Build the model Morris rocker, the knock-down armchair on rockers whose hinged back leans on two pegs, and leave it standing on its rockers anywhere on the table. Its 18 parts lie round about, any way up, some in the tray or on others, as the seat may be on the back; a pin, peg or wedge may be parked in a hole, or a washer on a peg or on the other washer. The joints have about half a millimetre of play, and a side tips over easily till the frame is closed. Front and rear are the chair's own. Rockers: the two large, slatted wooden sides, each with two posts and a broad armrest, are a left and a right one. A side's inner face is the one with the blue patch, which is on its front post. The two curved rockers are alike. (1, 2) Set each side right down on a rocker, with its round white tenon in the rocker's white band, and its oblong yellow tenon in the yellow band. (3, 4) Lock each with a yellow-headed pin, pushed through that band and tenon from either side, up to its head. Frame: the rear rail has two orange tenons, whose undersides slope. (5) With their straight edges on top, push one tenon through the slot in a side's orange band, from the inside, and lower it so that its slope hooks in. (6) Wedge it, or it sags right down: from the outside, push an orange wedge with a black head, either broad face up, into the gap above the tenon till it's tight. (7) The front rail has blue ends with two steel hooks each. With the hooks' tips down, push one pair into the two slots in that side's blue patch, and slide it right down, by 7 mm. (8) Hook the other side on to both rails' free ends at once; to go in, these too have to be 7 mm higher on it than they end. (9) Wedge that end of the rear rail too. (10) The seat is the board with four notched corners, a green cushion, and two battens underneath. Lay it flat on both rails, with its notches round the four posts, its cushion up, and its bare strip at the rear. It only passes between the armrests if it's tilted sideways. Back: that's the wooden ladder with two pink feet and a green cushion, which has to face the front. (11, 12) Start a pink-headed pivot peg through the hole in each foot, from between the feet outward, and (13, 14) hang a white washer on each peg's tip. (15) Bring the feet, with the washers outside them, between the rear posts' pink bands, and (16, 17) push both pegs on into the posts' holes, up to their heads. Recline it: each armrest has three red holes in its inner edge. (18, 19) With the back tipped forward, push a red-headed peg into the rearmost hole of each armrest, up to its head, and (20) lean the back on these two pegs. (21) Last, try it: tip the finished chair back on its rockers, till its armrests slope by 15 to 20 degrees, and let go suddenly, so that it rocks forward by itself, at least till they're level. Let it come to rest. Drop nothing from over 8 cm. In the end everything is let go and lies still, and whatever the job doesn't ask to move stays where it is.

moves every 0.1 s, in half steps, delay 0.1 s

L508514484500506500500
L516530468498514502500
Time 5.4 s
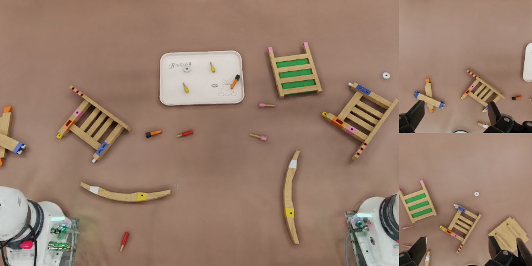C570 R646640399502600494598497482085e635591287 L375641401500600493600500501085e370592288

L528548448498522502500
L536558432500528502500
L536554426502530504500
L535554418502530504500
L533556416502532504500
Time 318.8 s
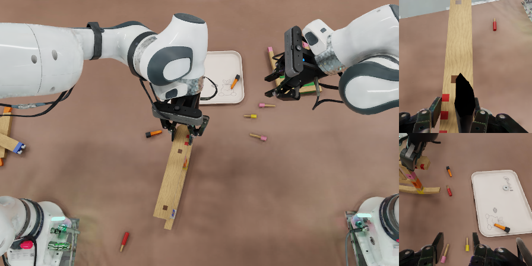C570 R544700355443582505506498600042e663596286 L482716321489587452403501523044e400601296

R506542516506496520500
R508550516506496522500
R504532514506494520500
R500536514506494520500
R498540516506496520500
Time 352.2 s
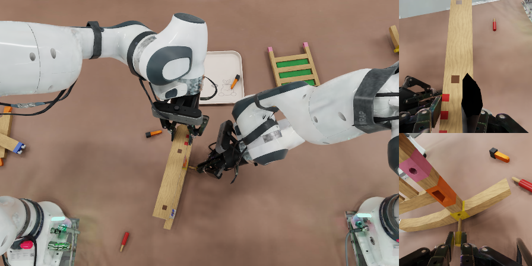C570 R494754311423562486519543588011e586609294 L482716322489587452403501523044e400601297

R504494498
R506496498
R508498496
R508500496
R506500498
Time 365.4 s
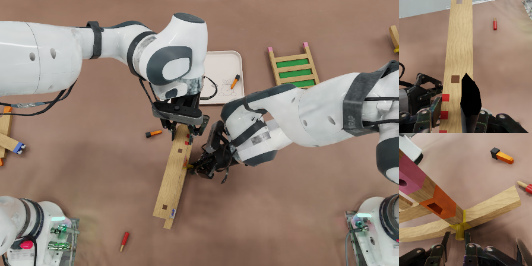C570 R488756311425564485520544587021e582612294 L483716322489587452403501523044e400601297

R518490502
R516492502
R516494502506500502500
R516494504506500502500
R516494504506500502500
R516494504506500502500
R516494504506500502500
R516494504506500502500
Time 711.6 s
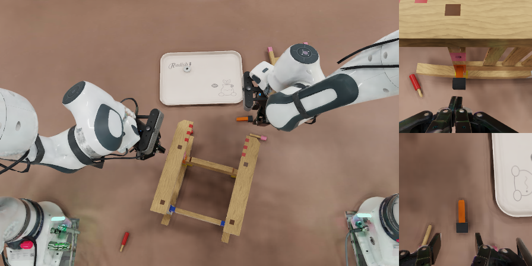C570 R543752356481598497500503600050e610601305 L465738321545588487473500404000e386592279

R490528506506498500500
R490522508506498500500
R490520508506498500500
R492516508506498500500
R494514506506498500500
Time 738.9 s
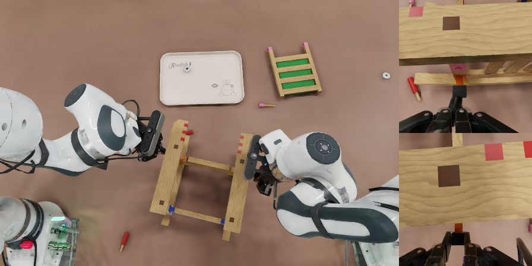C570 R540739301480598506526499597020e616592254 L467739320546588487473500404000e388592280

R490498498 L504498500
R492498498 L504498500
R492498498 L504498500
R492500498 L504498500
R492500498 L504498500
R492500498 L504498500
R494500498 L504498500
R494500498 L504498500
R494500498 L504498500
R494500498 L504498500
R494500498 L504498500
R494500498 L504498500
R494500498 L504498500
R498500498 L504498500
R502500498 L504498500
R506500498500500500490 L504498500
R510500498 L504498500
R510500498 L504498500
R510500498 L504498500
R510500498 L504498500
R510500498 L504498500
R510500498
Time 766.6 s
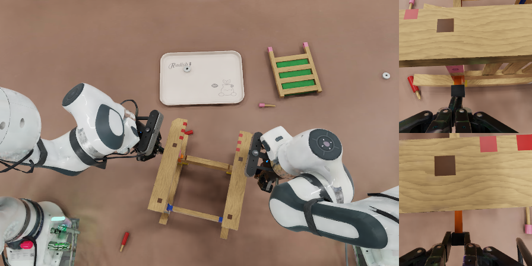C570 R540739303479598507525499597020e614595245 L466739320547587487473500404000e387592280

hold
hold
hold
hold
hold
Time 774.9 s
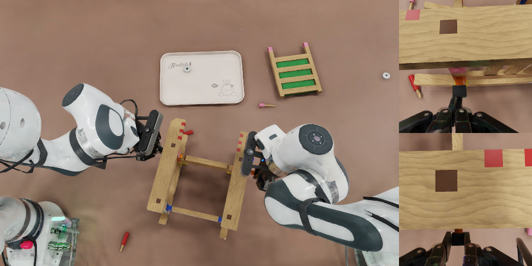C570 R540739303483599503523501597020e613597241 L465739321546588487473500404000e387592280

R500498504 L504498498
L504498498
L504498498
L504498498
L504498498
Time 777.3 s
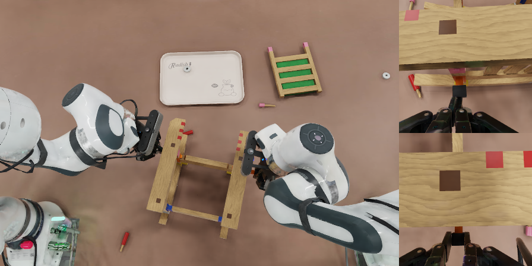C570 R539739303483598504523500597020e612597240 L465739321546588487473500404000e387592280

R488502506 L504498496
R488502506 L504498496
R488502506 L504498496
R488502506 L504498496
R488502506 L504498496
R488502506 L504498496
R488502506 L504498496
R488502506 L504498496
R488502506 L504498496
R488502506 L504498496
R490502504 L502498496
R490502504 L500498498500498500500
R494502504 L494496498498496500500
R496502502 L490496498498494500500
R498502502 L484494500498492500500
R502502500 L480492500498490502500
R504502500 L468488510496490502500
R506502498 L456482520496490500500
R508502496 L442476542496492500500
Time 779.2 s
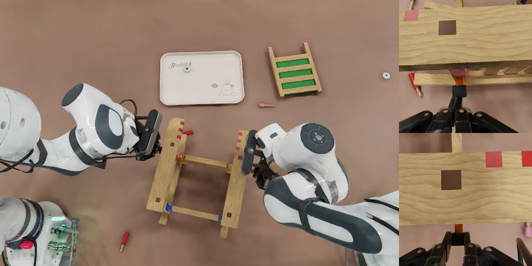C570 R539738304482598505523500597020e613597239 L464740321546588487474499403000e387592280

R512506492 L428470566496492498500
R518510490 L428470564496492498500
R522514490e500504490 L434470572494492498500
R524516490496498496490e498506490 L445472578492494498500
R524516490496498496490 L455472580492494498500
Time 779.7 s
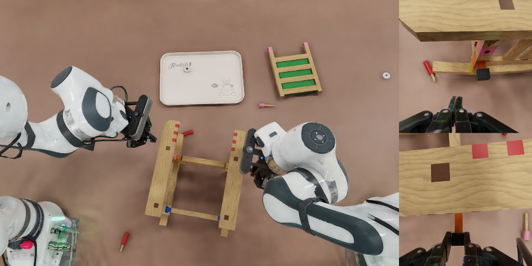C570 R537737304480598505523500597020e613598238 L457737332547587484474496404000e383592282

R524516490496498494490 L479474590490494498500
R524516492496498494490 L499478596488496500500
R524516494 L511488596488496502500
R522514500 L529498594486498504500
R518512502 L539506592484498506500
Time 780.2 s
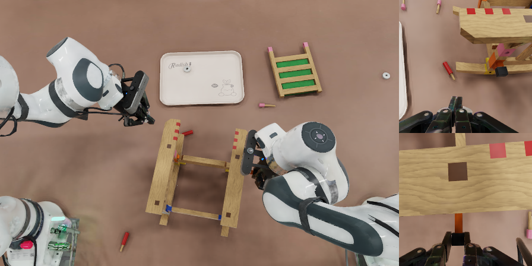C570 R539738303481598503522501597020e613598237 L459730345550584478472491404000e385593287

R512508502 L547510588484498506500
R506504502 L555510582482498508500
L562510576482500508500
Re496506490 L564508570482500510500
Re496506488 L568508568482500512500
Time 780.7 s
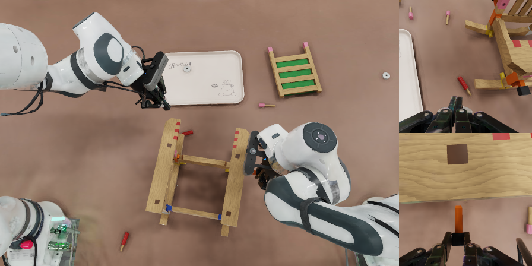C570 R541739303483598503522501597020e613598237 L473730355549581467469481407000e395600298

L570510564482502514500
R496498502 L574512562480502516500
R494496500 L576520552480502518500
R494498498 L578526545480504522500
R494498498 L566530536482502522500
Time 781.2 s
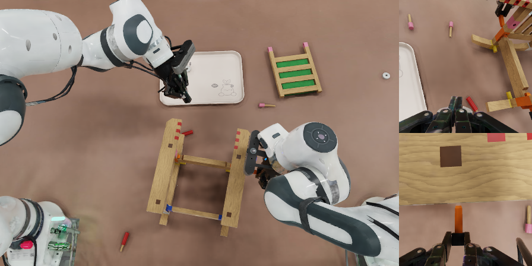C570 R541739303483598503522501597020e612599236 L489730360541579454466466412000e406610308

R492498498 L558536514486502522500
R494498498 L550542494488502522500
R494498500 L542542482490502522500
L534542468494500522500
Re498506490 L528544460496500520500
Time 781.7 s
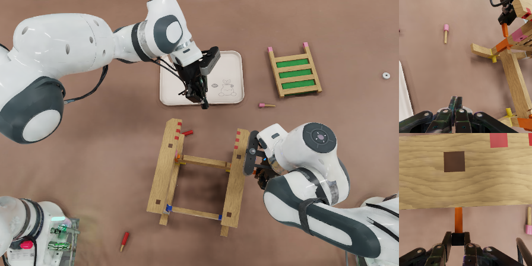C570 R540738303483598503522501597020e612599235 L502736354531577444466454418000e415620313

Re498506490 L522544452498498518500
L516544452500498516500
L512542460502496512500
L506540472506496510500
L500536480506494510500
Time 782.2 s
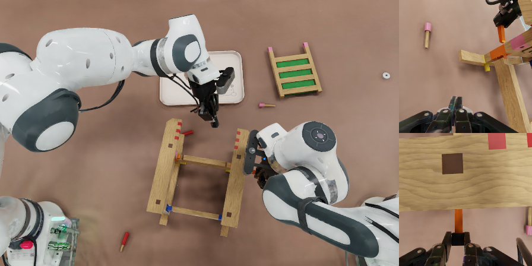C570 R540739303483598503522501597020e612600235 L509742341525576440466449421000e420624312

L494530490506492508500
L490526496506492508500
L488522500508492508500
L488520504508492508500
L488520504508492506500
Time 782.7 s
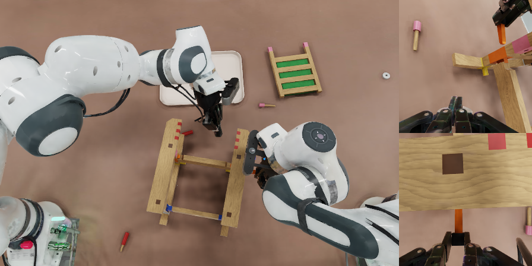C570 R540739303483598503522501597020e612600234 L511745335524576440466448421000e422625311

Re500506490 L488520504506492506500
Re500506488 L488520504506492506500
L490520504506490506500
L490516510506490506500
L488514514506490506500
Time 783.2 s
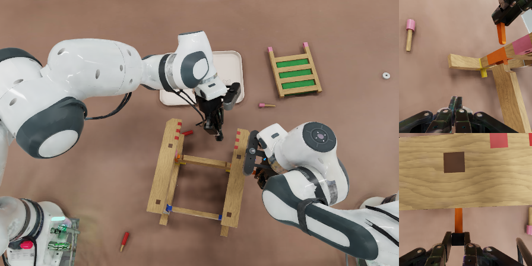C570 R540739303483598503522501597020e612601233 L511747332523576440466448422000e423625310

L488510518506490506500
L486510520506490506500
L486510520506490504500
L486508516506494504500
L486504512504496504500
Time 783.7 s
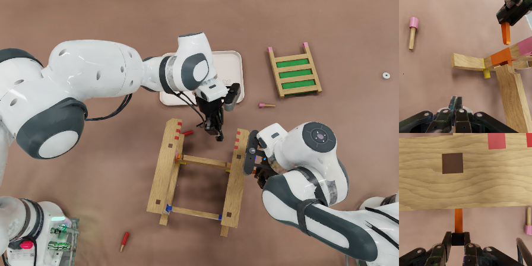C570 R540739303483598503522501597020e611601232 L511749334524578442469449420000e423625310

L488498508
L492494504
L494492500
L496494498
L496496498
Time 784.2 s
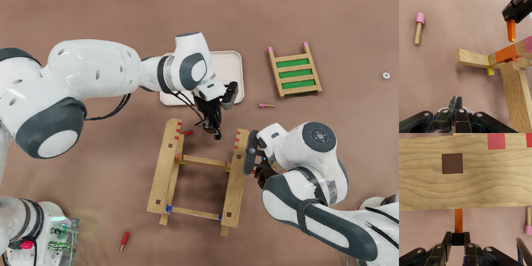C570 R540739303483598503522501597020e611601232 L510749335524578443471449419000e422624310

hold
hold
hold
hold
hold
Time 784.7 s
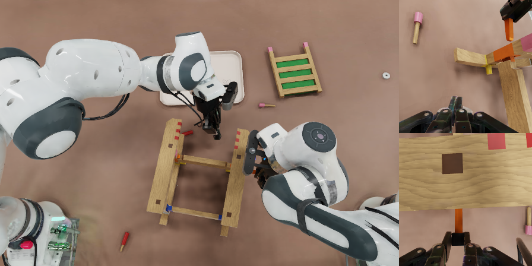C570 R540739303483598503522501597020e611601232 L509748335523579443471449419000e422624309

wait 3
R500500500502500502490
R498500502502498504490
R498500504502498506490
R498500508504498508490
R498500510504498508490
R502502510504498508490
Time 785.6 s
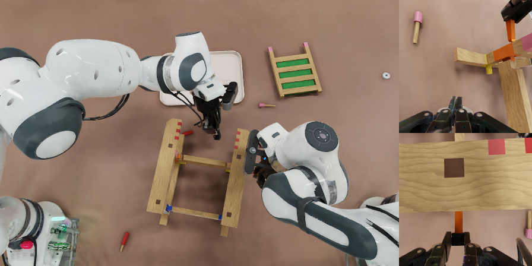C570 R539738304479598504521501598020e611601232 L509748334523579443471449419000e422624309

R504504508504498508490
R506506504502500506490
R510510502502500504490
R512512498
R512512496
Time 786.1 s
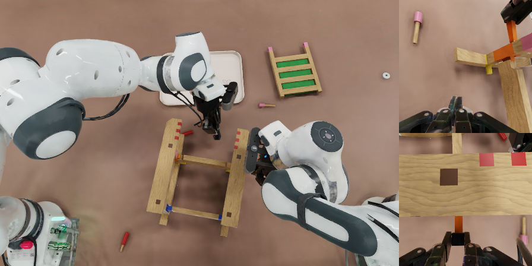C570 R538737306475597506520499598020e611601233 L509748334523579443471449419000e422624309

R510510494
R510510494
R510510492
R508508492
R504504492
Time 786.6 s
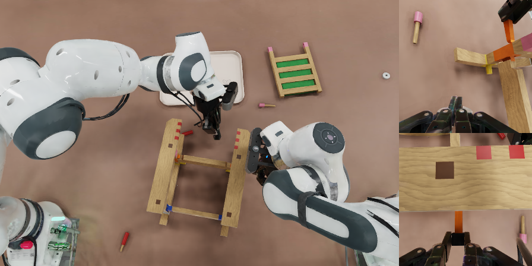C570 R539738306475597506520499598020e612599235 L509748334523579443471449419000e422624309

R500500494
hold
R500496502
R500494506
R500496506
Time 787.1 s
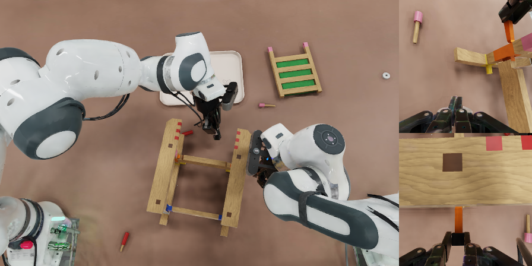C570 R539739304475597505520500598020e612598238 L509749334523579443471449419000e422624309

R502496506
R502498506
R502498504
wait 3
R500498504
R500498504
R500498506
R498498506
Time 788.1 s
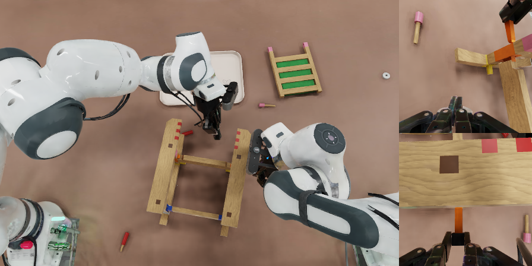C570 R539738305475597505520500598020e612598238 L510749335523579443471450419000e422624309

R498498508
R498498506
R496498506
R496498506
R496498506
R496498506
R496498504
R496500504
hold
R496500500
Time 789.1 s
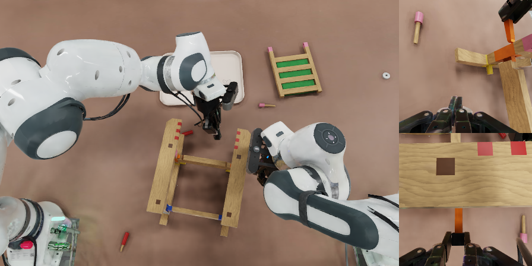C570 R539738306475597506520499598020e612599237 L510749335523579443471450419000e422624309

R496500498
R498502496
R498502496
hold
hold
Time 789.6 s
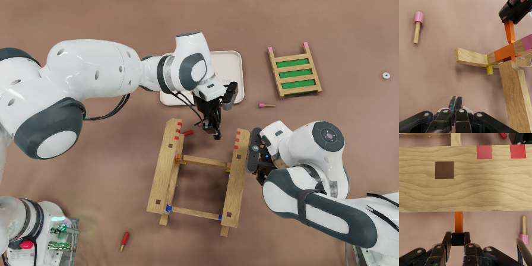C570 R539738306475597505520500598020e611599237 L510749335523579443471450419000e422624309

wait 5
R498500500
R496500500
R496500500
R496500502
R496500502
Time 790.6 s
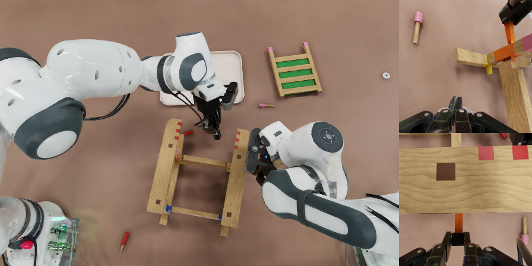C570 R538738306475597505520500598020e611599237 L510749335523579443471449419000e422624309

R496500502
R496500502
R496500502
R496500502
R496500500
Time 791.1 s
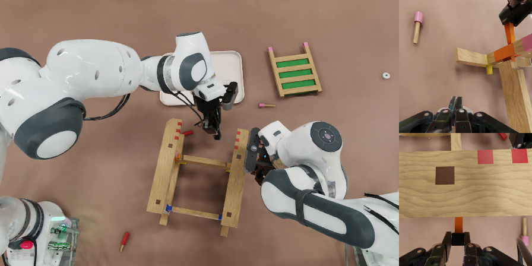C570 R538738306475597506520500598020e611599237 L510749335523579443471449419000e422624309

R496500500
R496500500
R496500502
hold
Re498502498
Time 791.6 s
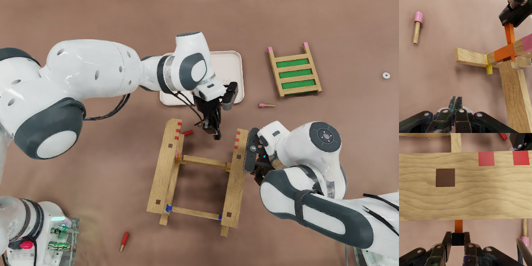C570 R537738306475597506520499598020e610599237 L510749335523579443471449419000e422624309

Re498502498
hold
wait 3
L490490518
L478482536502500498500
L464472556
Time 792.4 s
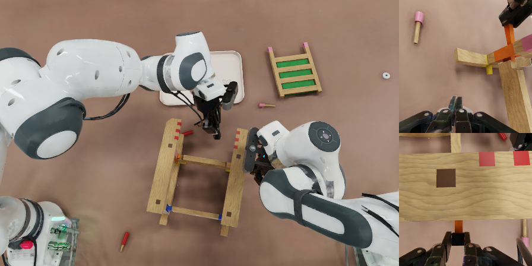C570 R537738306475597506520499598020e610599237 L509748336523579443471450419000e422624310

L452464570504500496500
L450460570
L444458570504502494500
L442458568506502494500
L442462568506502494500
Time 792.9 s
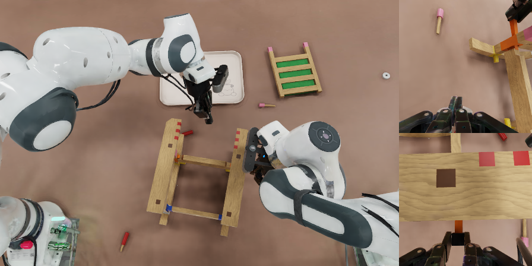C570 R537738306475597506520499598020e610599237 L501742350525580445473451417000e418622312

L436464564508502494500
L428466560508502494500
L424470554510502492500
L414472537512502492500
L402474523514500490500
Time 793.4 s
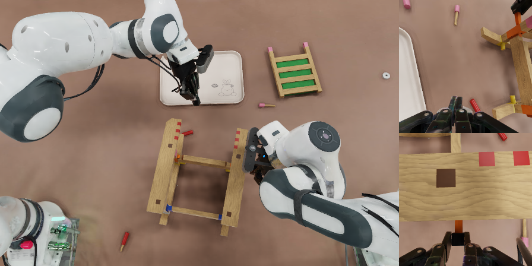C570 R537738306475597506520499598020e610599237 L490737363528582450474456414000e411618313

L402476511516500490500
L398476495520498490500
L394476479524498488500
L396476469524496488500
L396474455524496488500
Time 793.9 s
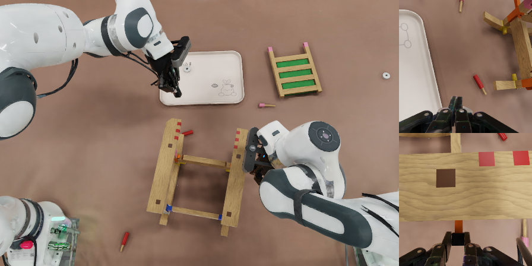C570 R537738306475597505520500598020e610599237 L474734367532585459474466410000e402609309

L396472447524494486500
L400470441526494486500
L406470431526492484500
L411470421526492484500
L419472419524494486500
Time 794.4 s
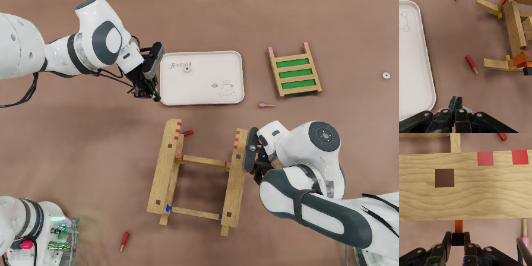C570 R537738306475597505521500598020e610599237 L458730360538588471476479405000e390597296

L433478410522494488500
L447484402522494488500
L461490402522496490500
L477502396520496492500
L491510396520498492500
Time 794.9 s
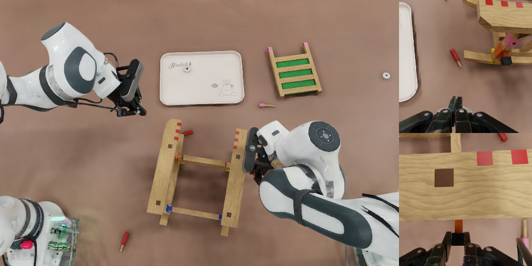C570 R537738306475597505520500598020e610599237 L450728345544588481479489403000e379591283

L499516400518498494500
L507526406516498496500
L509528416514498498500
L508528428514500498500
L502522448512500500500
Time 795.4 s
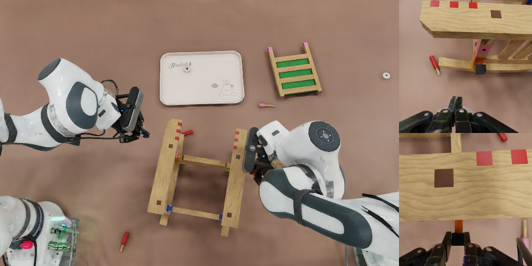C570 R537738306475597505520500598020e610599237 L455732328547587486481495402000e377590276

L498522460512500500500
L498522470512500500500
L496524474510500502500
L494526476510502504500
L490524484508502504500
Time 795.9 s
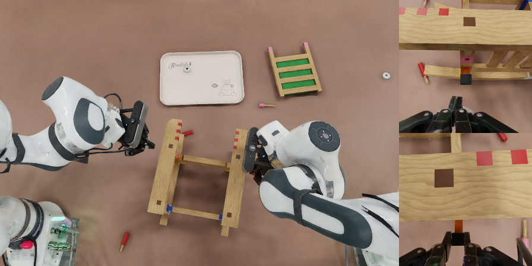C570 R537738306475597506520500598020e610599237 L458734322549586488481497402000e378590275

L492524490508502504500
L494522496508500504500
L498522498508500504500
L502522498508500504500
L506522500508502504500
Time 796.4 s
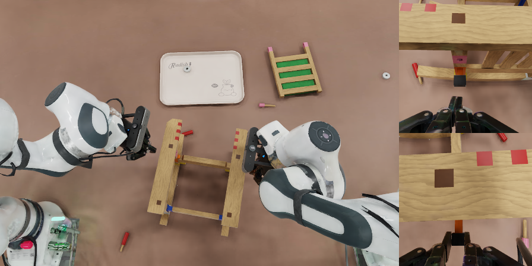C570 R537738306475597506520500598020e610599237 L459736320549586488481497402000e380590276

L502520502510502504500
L498516504510500504500
L494514506508500504500
L492512504508500504500
L492510506508500504500
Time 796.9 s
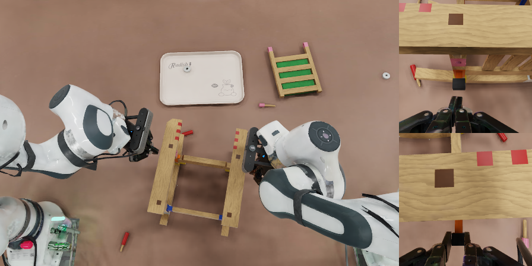C570 R537738306475597506520500598020e610599237 L460737320548587488481497402000e382591277

L492510504508500504500
L492508502506502502500
L494506500
L496504500
hold
